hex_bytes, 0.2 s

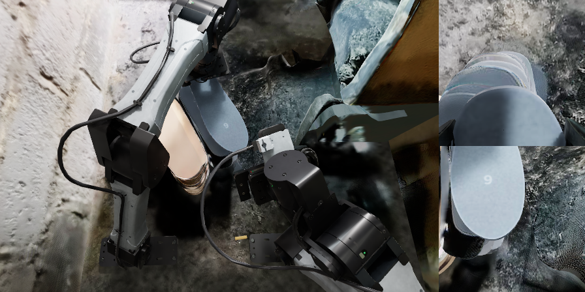R 89 498 139, -25 70 67, 93 -1 36, 98. L -43 560 380, -10 97 23, 94 2 33, 70. Camera 717, 1 95 32, 100 -1 0

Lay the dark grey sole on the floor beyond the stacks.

7D97D48368367E47D50007E18187BD7F67F97F5B22
